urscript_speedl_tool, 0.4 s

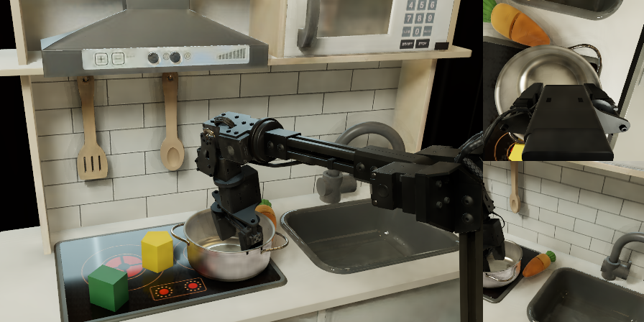R 8 355 583, 17 98 9, 53 -1 -85, 51. Camera 396, 1 39 92, 100 -3 0

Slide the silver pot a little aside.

speedl(in_tool([0.000, 0.015, 0.002, 0.00, 0.00, 0.00]), a=5)
rq_move(0)
